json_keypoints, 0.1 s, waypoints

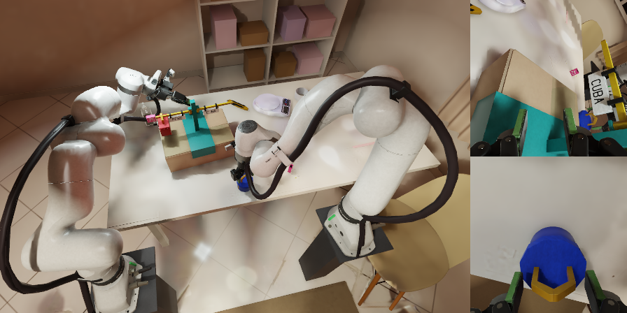R 276 -99 79, -1 0 -100, 33 -95 -1, 63. L 668 83 223, -30 -86 -42, -65 -13 75, 38. Camera -306 84 1084, 57 -13 -81, -23 -97 0
{"right": {"points": [277.6, -99.0, 199.3, 262.7, -59.3, 79.5, 290.0, -138.2, 79.1]}, "left": {"points": [704.5, 185.7, 272.7, 649.4, 79.0, 244.3, 686.8, 86.7, 201.2]}}

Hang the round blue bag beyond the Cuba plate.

{"right": {"points": [276.5, -95.1, 193.7, 263.5, -55.9, 73.4, 289.0, -136.1, 73.9]}, "left": {"points": [705.5, 185.4, 273.1, 650.1, 78.7, 245.0, 687.6, 86.2, 201.9]}}
